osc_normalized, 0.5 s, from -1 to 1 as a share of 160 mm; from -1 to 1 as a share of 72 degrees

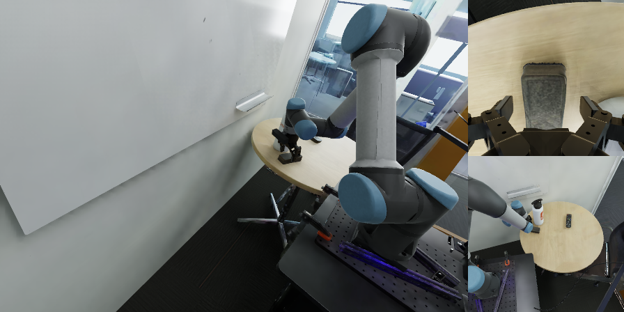R 316 456 33, 24 -10 -97, 38 93 0, 78. Camera -681 169 625, 71 42 -56, 61 -77 20

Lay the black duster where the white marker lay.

[0.000, 0.001, -0.009, 0.000, 0.000, 0.000, -0.83]
